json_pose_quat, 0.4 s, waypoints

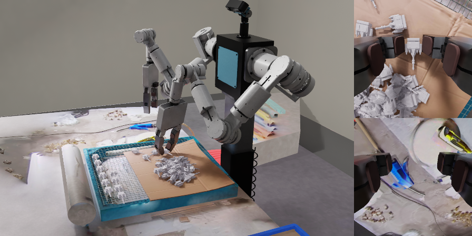R 364 -435 163, 2 0 -100, 65 76 2, 101. L 421 3 83, 11 -23 -97, -93 -38 -1, 35. Camera 983 1742 928, -32 -88 -34, -94 34 0
{"right": {"position": [0.364, -0.435, 0.163], "rotation": [0.012, 0.349, 0.937, 0.005], "gripper": 0.101}, "left": {"position": [0.421, 0.003, 0.083], "rotation": [0.068, 0.823, -0.553, 0.110], "gripper": 0.035}}

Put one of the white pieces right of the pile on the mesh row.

{"right": {"position": [0.366, -0.433, 0.164], "rotation": [0.011, 0.349, 0.937, 0.004]}, "left": {"position": [0.424, -0.001, 0.106], "rotation": [0.069, 0.824, -0.552, 0.113], "gripper": 0.034}}
